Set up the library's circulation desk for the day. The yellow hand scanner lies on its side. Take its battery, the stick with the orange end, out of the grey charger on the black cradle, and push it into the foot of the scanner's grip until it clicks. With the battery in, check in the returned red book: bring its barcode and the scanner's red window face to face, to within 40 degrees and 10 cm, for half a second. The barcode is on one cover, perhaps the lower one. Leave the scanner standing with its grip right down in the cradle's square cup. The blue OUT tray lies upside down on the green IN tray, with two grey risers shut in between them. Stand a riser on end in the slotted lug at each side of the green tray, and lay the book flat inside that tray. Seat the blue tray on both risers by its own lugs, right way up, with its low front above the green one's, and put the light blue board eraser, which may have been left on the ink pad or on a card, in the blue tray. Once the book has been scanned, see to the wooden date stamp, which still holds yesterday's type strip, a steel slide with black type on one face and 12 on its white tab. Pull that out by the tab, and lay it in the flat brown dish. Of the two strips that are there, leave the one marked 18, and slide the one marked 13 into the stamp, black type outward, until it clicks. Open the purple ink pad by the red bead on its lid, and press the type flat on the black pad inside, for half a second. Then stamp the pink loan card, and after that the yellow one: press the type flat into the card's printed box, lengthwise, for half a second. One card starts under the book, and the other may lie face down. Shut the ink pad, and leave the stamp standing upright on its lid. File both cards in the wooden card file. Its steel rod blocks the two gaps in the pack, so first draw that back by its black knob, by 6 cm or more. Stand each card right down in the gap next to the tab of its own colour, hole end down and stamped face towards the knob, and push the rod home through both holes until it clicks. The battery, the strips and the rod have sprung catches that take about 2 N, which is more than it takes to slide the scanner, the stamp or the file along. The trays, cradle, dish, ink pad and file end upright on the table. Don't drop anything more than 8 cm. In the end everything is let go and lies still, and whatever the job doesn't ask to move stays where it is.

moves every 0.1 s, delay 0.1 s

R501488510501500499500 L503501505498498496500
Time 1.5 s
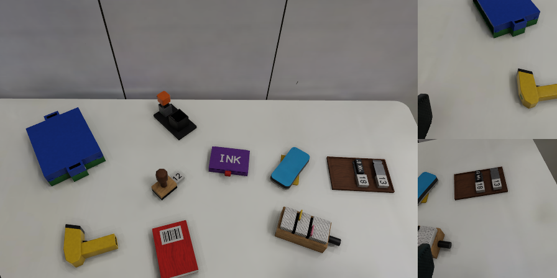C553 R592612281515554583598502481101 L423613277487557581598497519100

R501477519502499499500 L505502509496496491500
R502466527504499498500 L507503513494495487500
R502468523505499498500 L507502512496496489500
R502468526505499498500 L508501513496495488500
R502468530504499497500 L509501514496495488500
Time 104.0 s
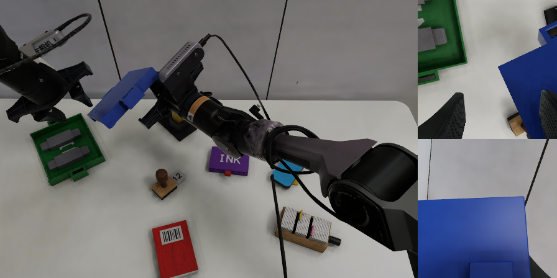C553 R468616377426502567565475572003 L437627362521594528586468541051

R499501498482503503498 L458520515501508514500
R499499497480504504498 L470514511501506510500
R500498495478504505498 L482508506501503506500
R501498494476505505498 L491504503501501503500
R501499492475506505498 L495503503
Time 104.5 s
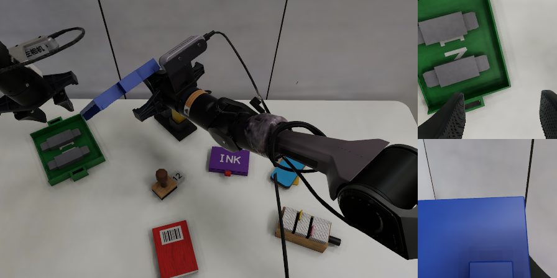C553 R469615376429515569570498572003 L426632365512596527592479533051

R502500491475506505498 L495503503
R502500489475506505498 L495503503
R503501488475506505498 L496503502
R504501487476507505498 L497502501
R504501485477506504498 L498501500
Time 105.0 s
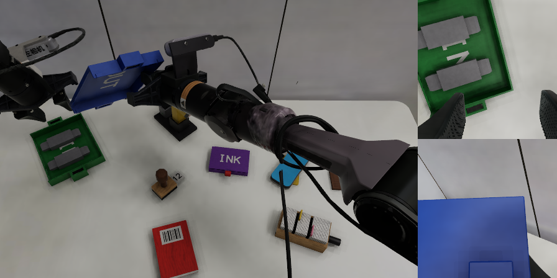C553 R470614373434532569575529559003 L425633365511595528592480533051

R505501484477506503498
R505501482477506503498
R505501480477506503498
R505501479477506503498
R506502478477507503498
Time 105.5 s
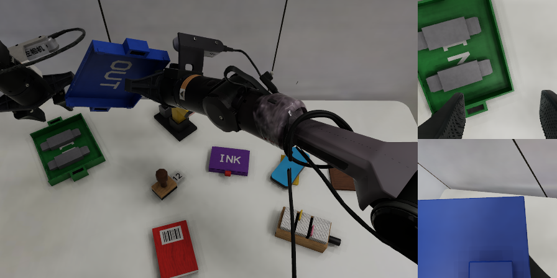C553 R473612367439547563578550538003 L425633365511595528592480533051

R507502476477507503498
R507502474477508502498
R508502472477508502498
R509502471477508501498
R510502469477508501498
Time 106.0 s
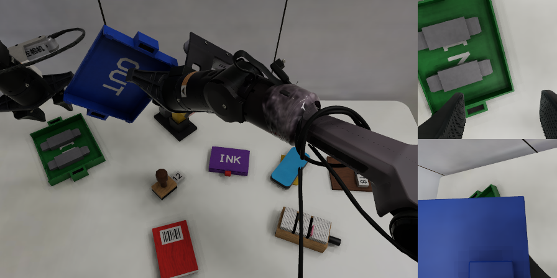C553 R476611358443562554578562510003 L425633365511595528592480533051

R510502468477508500498
R510501467478507500498
R510502469480506499498
R509502473484505498498
R507502477487504498498
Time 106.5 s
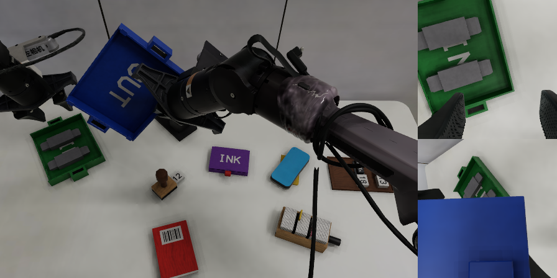C553 R480610347448574542575563482003 L425633365511595528592480533051

R506502481490503497498
R505502484491502497498
R505502486492501497498
R505502486493500498498
R505503486494500498498
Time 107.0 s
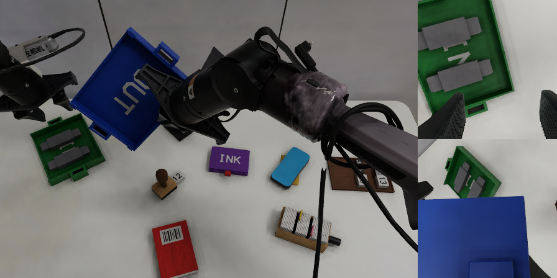C553 R482609342450579536574560470003 L425633365511595528592480533051

R505503486494501498498
R504506489494500497498
R503509490495499496498
R503509492497498496498
R502508494498498496498
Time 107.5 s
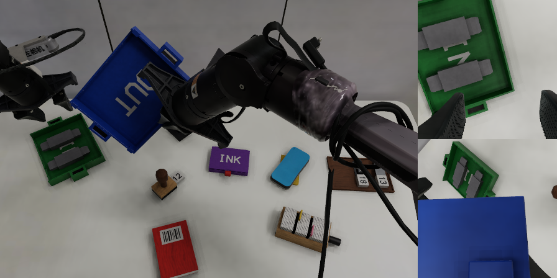C553 R483608340450580534572560466003 L425633365511595528592480533051

R501508495498498496498
R501507495498498496498
R501506496499498497498
R500505498
R500504500
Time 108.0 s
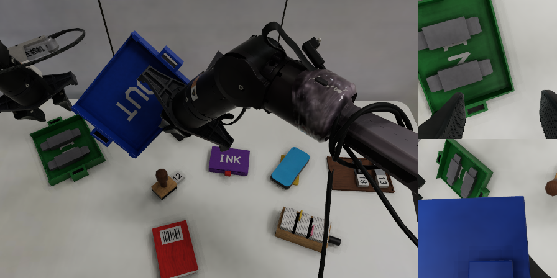C553 R484609338451581532574558465003 L425633365511595528592480533051

R500503500
R500503500
R500503500
R500502500
hold
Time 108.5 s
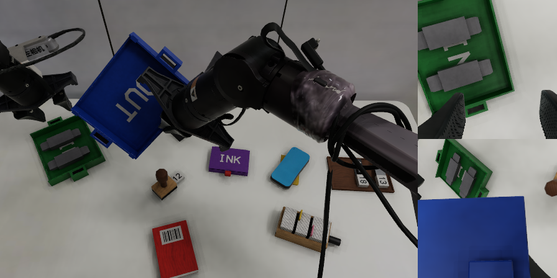C553 R484609338451581532574558466003 L425633365511595528592480533051

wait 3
L499505502498493496500
L497509504496486492500
L496512505495480489500
L496511506495477487500
L497510506495477487500
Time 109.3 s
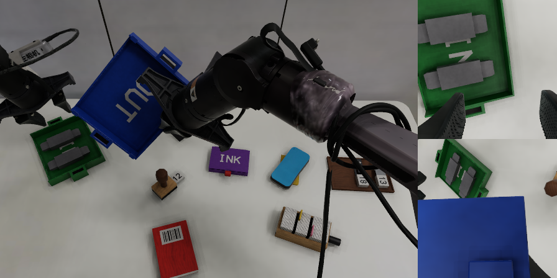C553 R484609338452582532575557466003 L423637366513596526586476546051

L497509506495477487500
L497509506495477487500
L498509506495477487500
L497509506494477487500
L497509506494477487500
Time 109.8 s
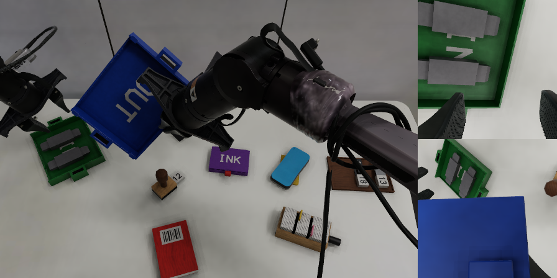C553 R484609338452582532575557466003 L421642369520595524563469572051

L496509506494477487500
L497509505494477488500
L497509505494477488500
L496508505493478488500
L496508506493478487500
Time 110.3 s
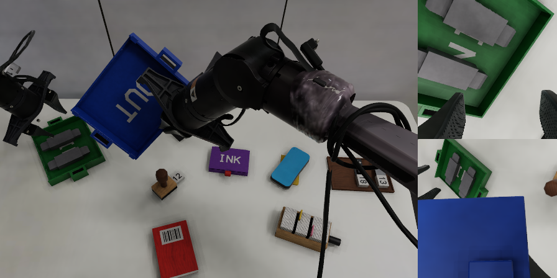C553 R484609338452582532575557466003 L418647371526594523533469589051

L495508505493477487500
L496509504493477487500
L496509504493477488500
L495509505493478488500
L495508505493478488500
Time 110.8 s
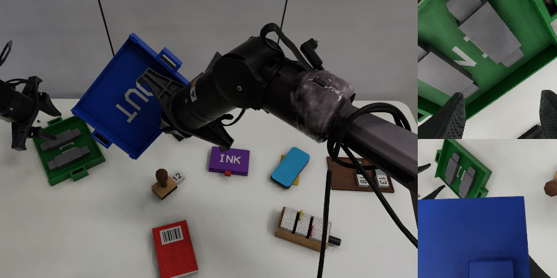C553 R484609338452582532575557466003 L414653374532592524499476597051

L495508505492478487500
L495508504492478487500
L496507504492479488500
L497506503493482489500
L498504503494484491500
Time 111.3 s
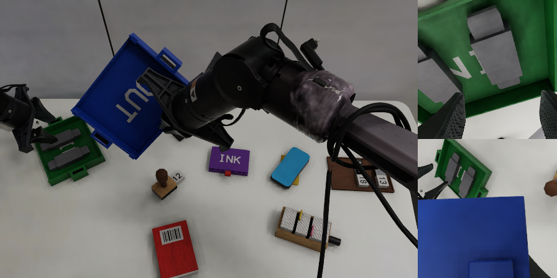C553 R484609338452582532575557466003 L409658375538589525468488594051

L498503503495486491500
L498503503495487492500
L498503503495487492500
L499502502496489493500
L501499501497493494500
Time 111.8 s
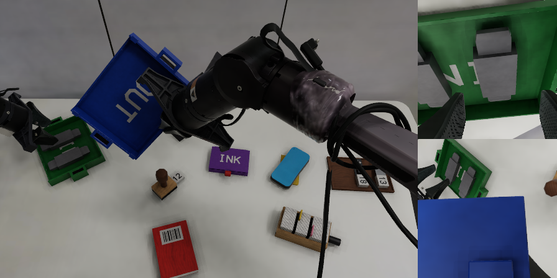C553 R484609338452582532575557466003 L407661376541588526450498587051

L502497501499497496500
L503496501500499497500
L504496501
L504496501
L503496501
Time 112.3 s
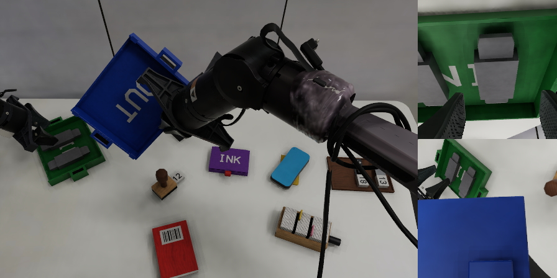C553 R484609338452582532575557466003 L406662376542587526446500584051

L503497501
L502497501
hold
hold
hold
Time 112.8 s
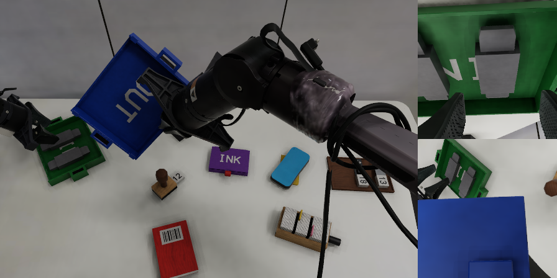C553 R484609338452582532575557466003 L407661376543586526446501584051

hold
L504506502
L507511503
L508514504
L508512504
L508512504
L507511503
L507511503
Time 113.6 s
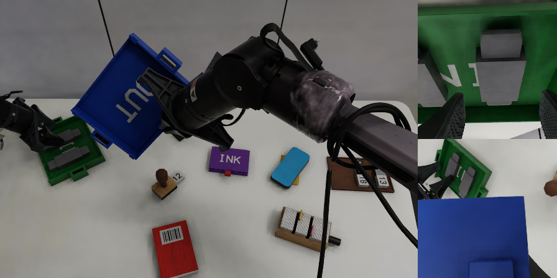C553 R484609338452582532575557466003 L409664377544586526446502584051

L507511502
L507512502
L506512502
L505509502
L504506501
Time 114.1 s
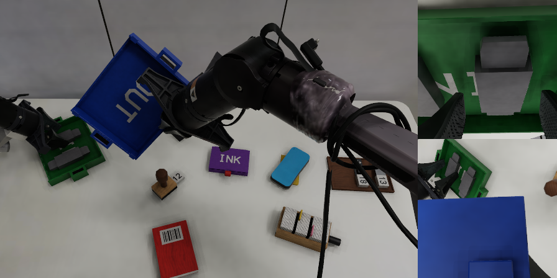C553 R484609338452582532575557466003 L411667378544586526446502584051

L503504501
L502503501
L502503500500501501460
L503503500500501501460
L502502501500501500463
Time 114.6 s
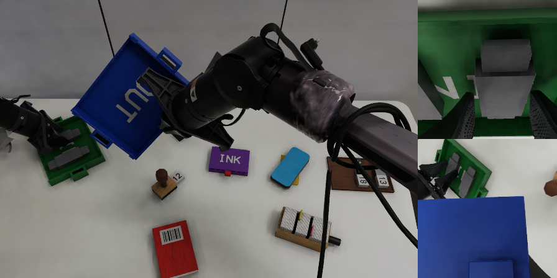C553 R484609338452582532575557466003 L411668378544586526446502584034

L502502500500500500469
L501502500500500500469
L501502500499500500469
hold
hold
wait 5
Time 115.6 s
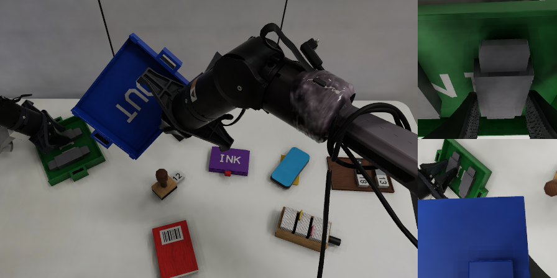C553 R484609338452582532575557466003 L412668379544586526446502584031

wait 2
L499488500501501501490
L499474500
L501471507507504504490
L503468515513507506490
L504469522519510508490
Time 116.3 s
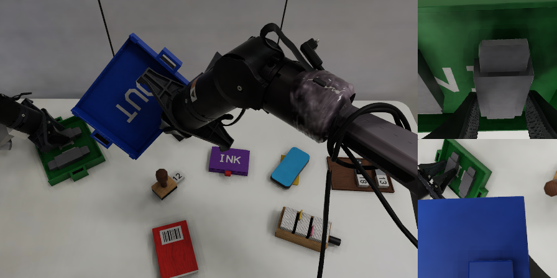C553 R484609338452582532575557466003 L412666379543587526447500585031

L505473525521511510490
L505476525521510510490
L505476525521510510490
L504475524521509511490
L503475523521509512490
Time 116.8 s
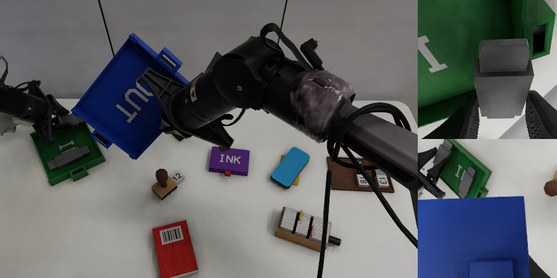C553 R484609338452582532575557466003 L415661387537584539463474589031

L502474522521509513490
L502474521520509514490
L501474520519509515490
L500474519519508516490
L499474518519508517490
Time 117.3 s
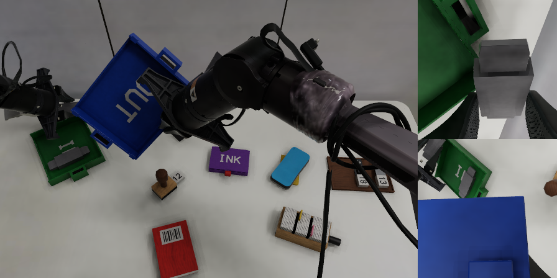C553 R484609338452582532575557466003 L417657393528580553483450585031

L498474517518508518490
L497475515517507519490
L497475513516507519490
L496475512516506520490
L495475511515506521490
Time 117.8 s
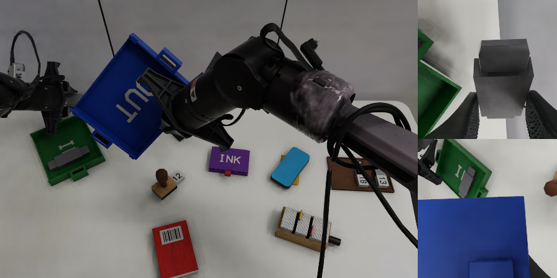C553 R484609338452582532575557466003 L418655398517574565508434574031

L493475509514505522490
L491475507513505522490
L490476505512504523490
L490476503511504523490
L489477502509503524490
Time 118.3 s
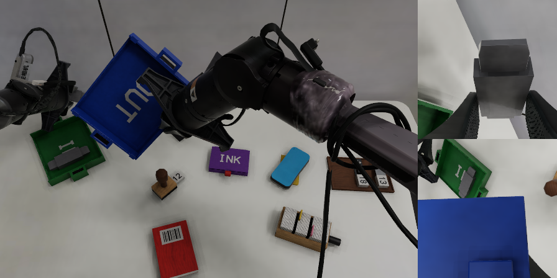C553 R484609338452582532575557466003 L417653399503568573534431564031

L489477500508503525490
L488478498507503526490
L487479496505503527490
L486480494504502526490
L485481492503501526490
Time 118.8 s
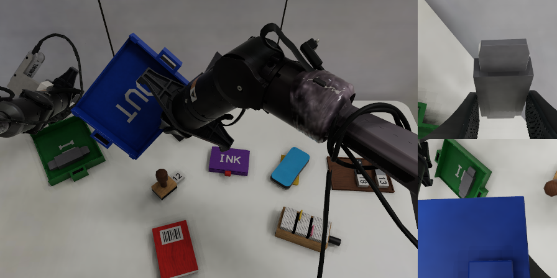C553 R484609338452582532575557466003 L415652398487563577560444556031

L485483490502501526490
L485484489500501526490
L485485487499500525490
L485486486498500525490
L484487484497500525490
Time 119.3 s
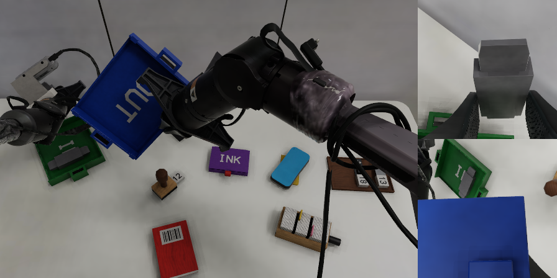C553 R484609338452582532575557466003 L411653393470558576578470555031

L485487485497500523490
L488486489498499517490
L490488493500498511490
L492491495501498507490
L493494496501498505490
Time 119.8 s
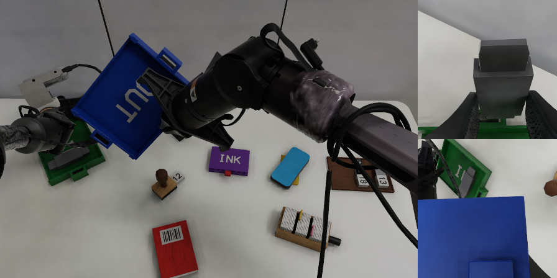C553 R484609338452582532575557466003 L408655388457554573584494554031

L494496497501499505490
L495498497501499505490
L495499497500500505490
L496498498501499504490
L496495499502499503490
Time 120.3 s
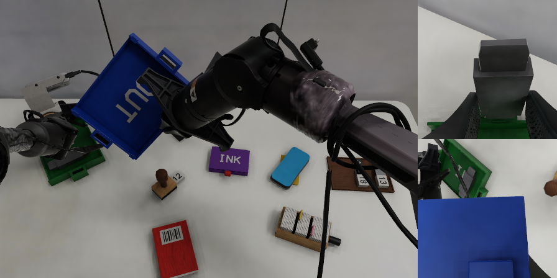C553 R484609338452582532575557466003 L407657386455553572584499554031

L496492500
L496491500
L496491500
L496491500
L497492500
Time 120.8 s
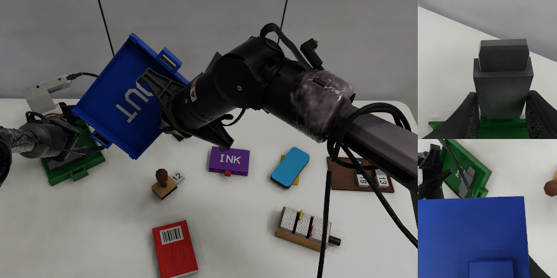C553 R484609338452582532575557466003 L407658386454552572584500554031

L498492500
L498493500
L499494501
L499497501
hold
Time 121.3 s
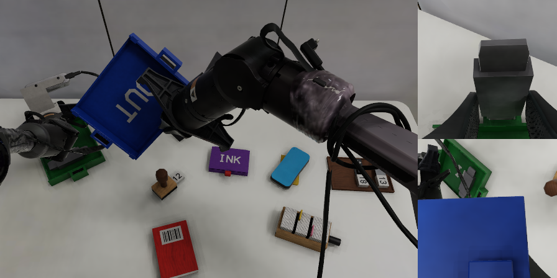C553 R484609338452582532575557466003 L406656386453551572584500555031

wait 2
L499501500
L499503501
L500505501
L500507501
L500507500
L499507500
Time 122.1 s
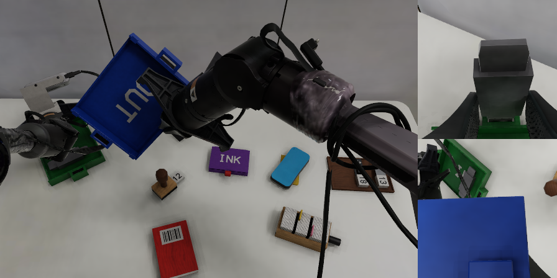C553 R484609338452582532575557466003 L406656386453550573584499555031

L499506500
L499506500
L500506500
L500506500
L500505500
L499502500
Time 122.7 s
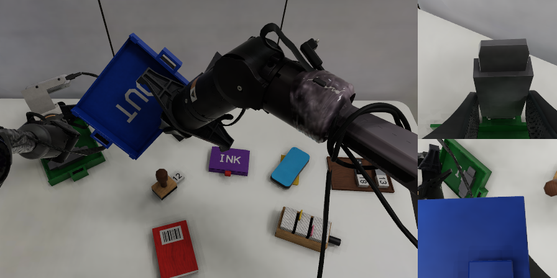C553 R484609338452582532575557466003 L406657386453551572584500555031

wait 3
L500501501
L500503502
L500504502
L500505501
L500505500
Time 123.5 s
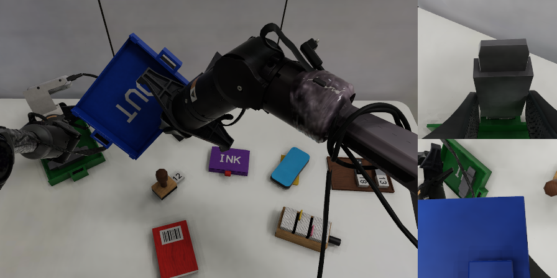C553 R484609338452582532575557466003 L406659387453551572584500555031

L500506500
L500508501
L500509501
L500507501
L500506500
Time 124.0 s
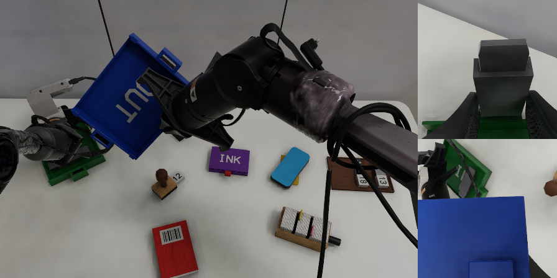C553 R484609338452582532575557466003 L406661387453551572584500555031

L499506500
L499506500
L500504500
L500504499
L500504499
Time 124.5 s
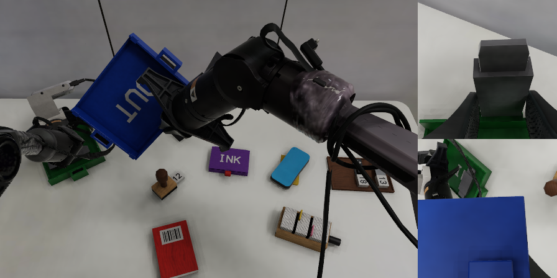C553 R484609338452582532575557466003 L406663388453550573584500555031

L500504499
L500504499
L500504498
L500504498
L500504499
L500504499
L500503499
L500503499
L500503499
L500503499
L500503499
L500503499
L500502499
L500502499
L500502499
L500502499
L501502499
L500502499
L500502499
L501502499
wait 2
L500501499499500499515
L500501499499500499515
L500502499499500500512
L500494501
L500488503503500501500
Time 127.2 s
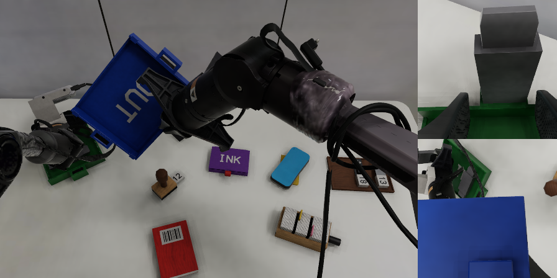C553 R484609338452582532575557466003 L406666386454553571584500554045

L499489503503500501500
L506482493503499500500
L513476481503499498500
L514479483503499498500
L513484491505498492500
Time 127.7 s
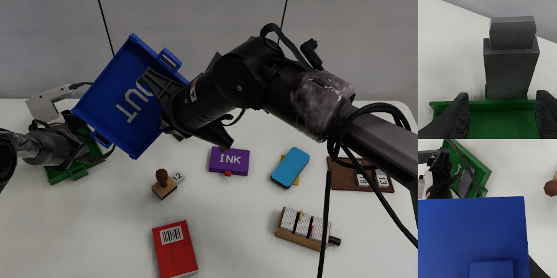C553 R484609338452582532575557466003 L408662383453552571584499555045

L510486498506497486500
L510487501507496480500
L511489503507496478500
L510492504507496477500
L509492504506496478500
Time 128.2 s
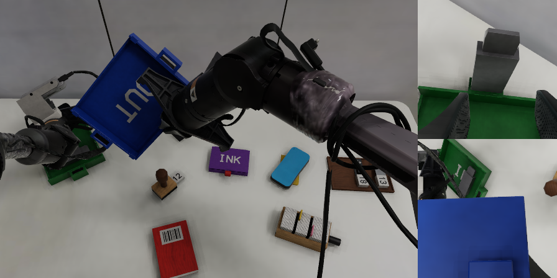C553 R484609338452582532575557466003 L412656382460555574578477559045

L510491504505496478500
L510490505505496478500
L511489505505496477500
L510489505505495477500
L510490505504495477500
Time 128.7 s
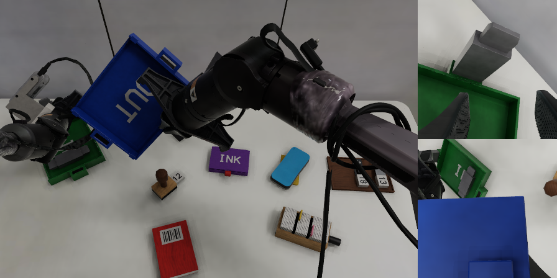C553 R484609338452582532575557466003 L415653383472561574561452562045

L510490504503495477500
L510491503501495477500
L510491502501495477500
L509492501500495477500
L509494500499493476500
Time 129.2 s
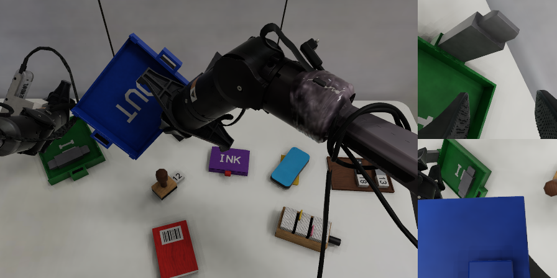C553 R484609338452582532575557466003 L417651383485566574537435566045

L508495499497493477500
L509495498497493478500
L508496497495492477500
L508497496494492477500
L507498495492491478500
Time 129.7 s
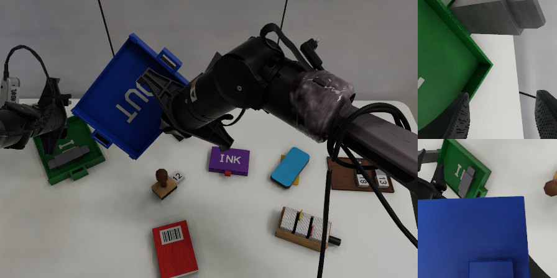C553 R484609338452582532575557466003 L419650382498571570507430571045

L506499493491492479500
L504500491490492480500
L504499491490492480500
L503499490490491480500
L502500489489491480500
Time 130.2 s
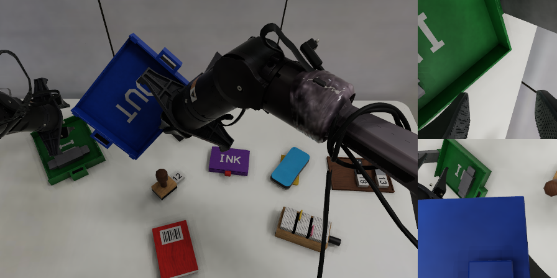C553 R484609338452582532575557466003 L420650379511578561478442578045

L501501488487491481500
L500501487486491481500
L499505484484491482500
L498510481483493483500
L497515478481495483500
